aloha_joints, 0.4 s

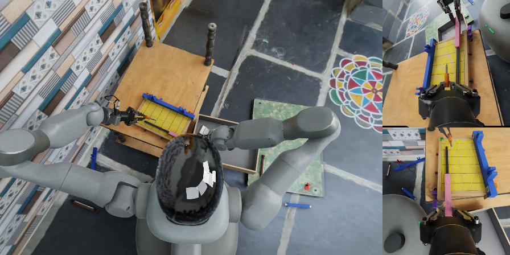R joints 61 58 -108 131 107 -20 15, 320 23 398, 18 48 -86, 94 -34 0, 18. L joints 78 30 -14 -112 -27 -25 16, 418 266 440, 36 -58 -73, -81 20 -55, 13. Camera -41 0 1533, 36 2 -93, 9 -100 2
[1.369, 0.529, -0.241, -1.963, -0.473, -0.429, 0.271, 0.13, 1.063, 1.012, -1.888, 2.280, 1.870, -0.346, 0.264, 0.19]

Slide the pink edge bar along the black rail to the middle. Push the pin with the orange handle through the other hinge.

[1.369, 0.529, -0.241, -1.963, -0.473, -0.429, 0.271, 0.00, 1.049, 1.044, -1.864, 2.258, 1.897, -0.346, 0.275, 0.00]
